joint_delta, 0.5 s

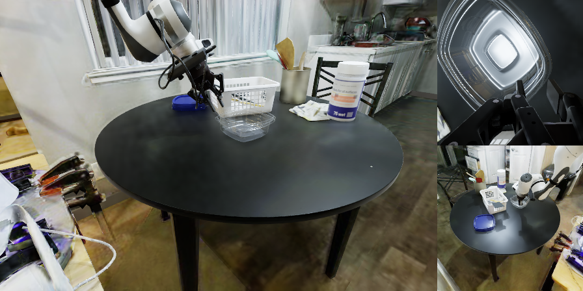R joints -3 25 4 -122 -60 154 16, 625 -27 95, 30 -36 -88, -54 69 -47, 32. Camera 137 -560 314, 60 65 -46, 73 -69 -2

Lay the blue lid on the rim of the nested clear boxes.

R559438579520603379464506
